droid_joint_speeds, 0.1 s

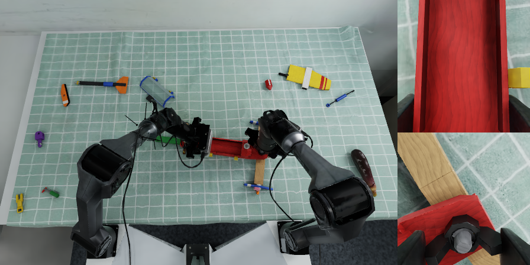R joints 19 95 -58 -6 59 61, 269 -223 70, -1 -10 -100, -61 -79 9, 51. L joints -30 120 -75 -52 46 107, 303 -32 23, -11 -56 -82, -98 19 0, 58. Camera 6 0 928, 36 -1 -93, -2 -100 0

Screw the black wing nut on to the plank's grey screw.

[0.00, -0.01, 0.03, 0.00, -0.06, 0.08, 0.37, 0.00, 0.00, 0.00, 0.00, 0.00, 0.00, 0.56]
